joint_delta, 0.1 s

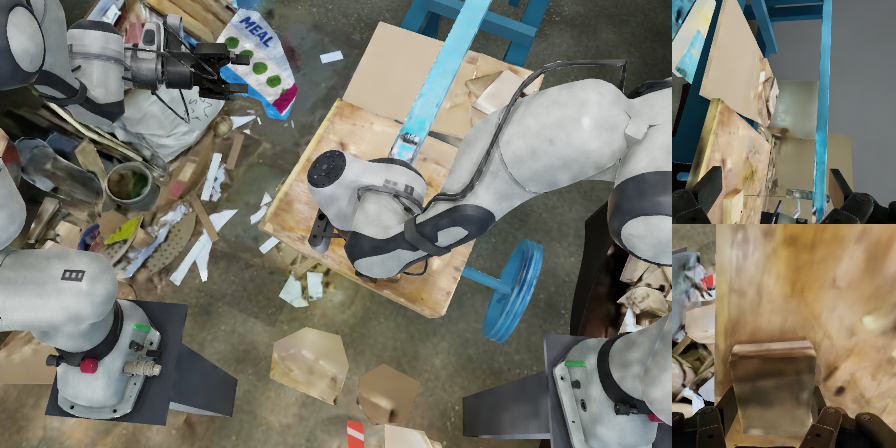R joints 47 27 20 -122 -16 127 0, 195 -45 20, -6 -33 -94, 98 -19 0, 63. L joints 7 26 -2 -128 -87 101 63, 531 262 158, 14 -97 -18, 3 -18 98, 88. Camera -157 29 1057, 38 3 -92, 8 -100 1

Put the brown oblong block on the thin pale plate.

R502513497512497496501460 L500500500500500500500499
